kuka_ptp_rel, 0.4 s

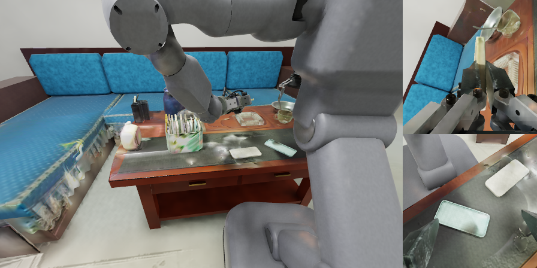R joints 26 57 -74 83 36 27 -82, 343 -27 261, -56 32 -76, 37 92 11, 88. L joints 139 -27 -47 -122 38 -24 -33, 277 207 278, 76 -64 -14, -39 -26 -88, 8. Camera -485 389 550, 85 5 -53, 6 -100 0

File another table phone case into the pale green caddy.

R: PTP_REL {A1 -3.19, A2 5.24, A3 -7.75, A4 -4.13, A5 9.92, A6 -10.07, A7 6.84}
R: GRIP(88.1)
L: PTP_REL {A1 13.82, A2 -9.09, A3 -15.60, A4 -6.82, A5 -26.33, A6 -1.98, A7 9.06}
L: GRIP(0.0)
